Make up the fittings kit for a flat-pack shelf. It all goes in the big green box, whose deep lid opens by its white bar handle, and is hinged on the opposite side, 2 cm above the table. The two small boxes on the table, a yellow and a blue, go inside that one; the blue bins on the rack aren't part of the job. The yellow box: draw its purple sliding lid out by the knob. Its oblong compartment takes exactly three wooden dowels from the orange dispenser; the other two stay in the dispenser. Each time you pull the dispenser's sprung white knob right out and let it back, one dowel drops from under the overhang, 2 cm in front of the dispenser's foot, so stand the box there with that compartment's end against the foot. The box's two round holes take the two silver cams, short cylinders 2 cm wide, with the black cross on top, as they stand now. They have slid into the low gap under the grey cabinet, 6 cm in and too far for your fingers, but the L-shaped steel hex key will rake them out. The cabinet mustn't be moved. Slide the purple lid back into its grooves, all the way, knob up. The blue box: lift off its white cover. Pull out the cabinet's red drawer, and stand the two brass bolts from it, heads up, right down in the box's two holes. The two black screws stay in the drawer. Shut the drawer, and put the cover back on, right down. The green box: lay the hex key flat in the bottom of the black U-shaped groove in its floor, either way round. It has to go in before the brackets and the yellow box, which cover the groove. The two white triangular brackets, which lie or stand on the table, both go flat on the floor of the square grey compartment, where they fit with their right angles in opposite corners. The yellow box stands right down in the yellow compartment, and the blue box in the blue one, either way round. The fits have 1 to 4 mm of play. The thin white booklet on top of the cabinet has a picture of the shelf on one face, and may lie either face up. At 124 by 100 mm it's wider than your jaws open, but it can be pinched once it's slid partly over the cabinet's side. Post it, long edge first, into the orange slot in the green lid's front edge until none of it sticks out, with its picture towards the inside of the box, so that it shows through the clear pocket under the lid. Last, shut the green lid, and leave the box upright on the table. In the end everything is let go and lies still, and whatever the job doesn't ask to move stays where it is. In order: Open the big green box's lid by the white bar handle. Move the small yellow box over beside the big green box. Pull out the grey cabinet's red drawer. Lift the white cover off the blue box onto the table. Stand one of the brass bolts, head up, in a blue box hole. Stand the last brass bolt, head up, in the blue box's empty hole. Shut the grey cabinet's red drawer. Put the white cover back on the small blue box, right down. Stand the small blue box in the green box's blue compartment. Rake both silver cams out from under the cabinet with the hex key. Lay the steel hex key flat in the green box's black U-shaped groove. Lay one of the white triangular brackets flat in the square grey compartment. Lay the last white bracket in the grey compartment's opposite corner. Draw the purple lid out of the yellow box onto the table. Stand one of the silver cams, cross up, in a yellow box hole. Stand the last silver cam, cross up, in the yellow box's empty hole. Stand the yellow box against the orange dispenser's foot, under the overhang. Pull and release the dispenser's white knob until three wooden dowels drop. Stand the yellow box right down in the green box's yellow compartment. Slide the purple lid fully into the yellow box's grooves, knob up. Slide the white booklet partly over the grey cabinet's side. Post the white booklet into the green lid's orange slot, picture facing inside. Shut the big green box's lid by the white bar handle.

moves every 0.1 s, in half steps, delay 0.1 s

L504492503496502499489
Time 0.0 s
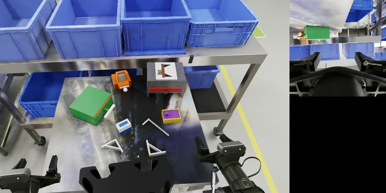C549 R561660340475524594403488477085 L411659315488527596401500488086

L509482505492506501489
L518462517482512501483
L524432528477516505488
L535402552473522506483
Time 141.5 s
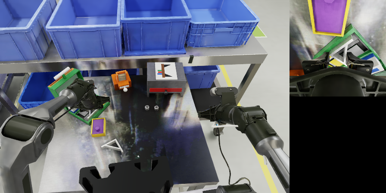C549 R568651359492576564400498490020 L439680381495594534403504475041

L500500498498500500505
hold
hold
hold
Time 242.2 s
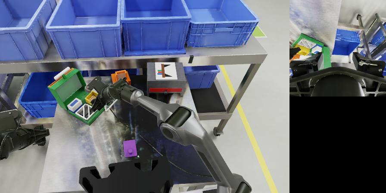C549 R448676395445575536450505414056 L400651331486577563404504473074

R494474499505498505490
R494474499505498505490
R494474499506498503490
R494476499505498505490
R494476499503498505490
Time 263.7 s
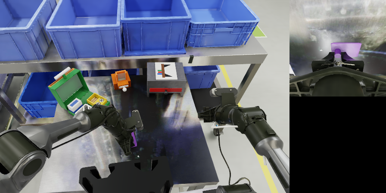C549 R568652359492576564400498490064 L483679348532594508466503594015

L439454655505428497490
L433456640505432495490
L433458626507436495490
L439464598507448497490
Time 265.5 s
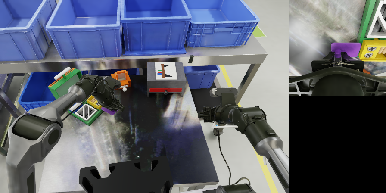C549 R568652359492576564400498490064 L461676383520594526415504552016

L500494502
hold
hold
hold
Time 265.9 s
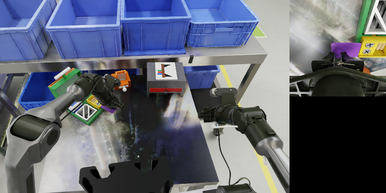C549 R568652359492576564400498490064 L461674384521594527415504552016

L498504498
L496506497500498498490
L492506501
L487506504
L487504508
L487504508
L486504510
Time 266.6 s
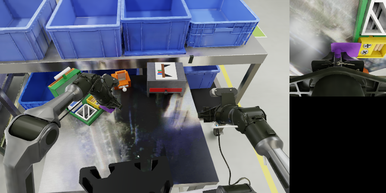C549 R568652359492576564400498490064 L459674384521594527415503553016

L484504512
L488504510
L495506505
L498508502
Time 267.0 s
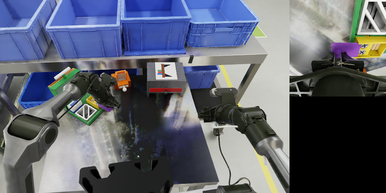C549 R568652359492576564400498490064 L457674385521594528415503553016

L500508500
L500508500
L500508502
L500508500
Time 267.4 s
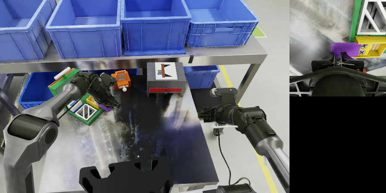C549 R568652359492576564400498490064 L457674385521594528415503553016

L500506500
hold
hold
hold
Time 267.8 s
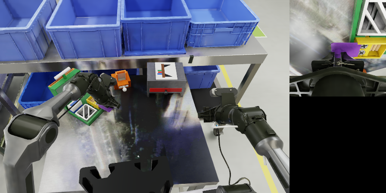C549 R568652359492576564400498490064 L457674385521594528415504552016

L491502507
L482504515
L468502522
L462500525
L462498525
L462498523
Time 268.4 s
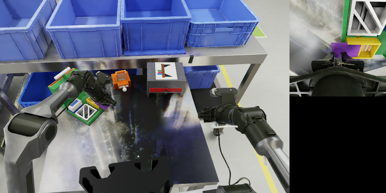C549 R568652359492576564400498490064 L451675389521593529414504551016

L467498519
L471498516
L480498509
L487498506500502500490
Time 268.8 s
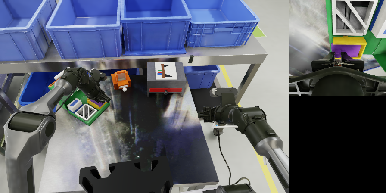C549 R568652359492576564400498490064 L445675394521593529414504551016

L493500503
L491500505
L491500503
L493500503
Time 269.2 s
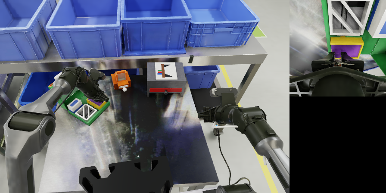C549 R568652359492576564400498490064 L444675394522593528415504552016

L493500503
L493500503
L493500503
L493500503
L493500503
L493500503
L495500503
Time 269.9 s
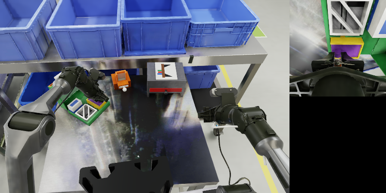C549 R568652359492576564400498490064 L444675394522593528415504552016

L495500503
L496502501
L496500501
hold
R498490516500500500489 L498500502500500502514
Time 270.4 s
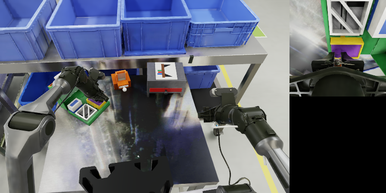C549 R568652359492576564400498490064 L444675394522593528415505552016

R495480532500500500489 L498500502500500502513
R488462567502500500482 L496484499500500502510
R482448592502500500487 L503464494
R473440627504502501482 L484448485502494500500
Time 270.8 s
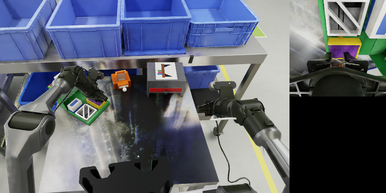C549 R566648366492576564400498490045 L442675395521594528414504551027

R468436651504502501488 L467436475504488501500
R459446666504504501483 L436422454508474499500
R453454669506504501488 L411416434510464498500
R450468658506504501484 L396418408515454496500
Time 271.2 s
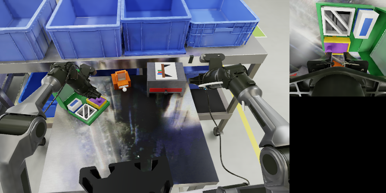C549 R562640388492576565400497491025 L436667392519593532412502547028

R450478648508504501489 L391422391519450497500
R451496626506504501487 L396438371521446495500
R453508610506504501492 L401454360521446495500
R461516585504504501500 L416478358521448495500
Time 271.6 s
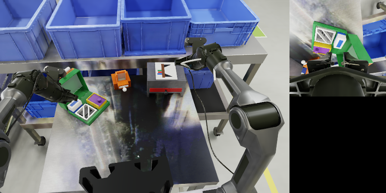C549 R551644417494576564400497494000 L414651370507588546401499517028

R468514568 L427498362519450497500
R479498543506502501500 L448510375519458497500
R488480529508502499500 L462516387517462494500
R496458512510502499500 L477518410515470494500
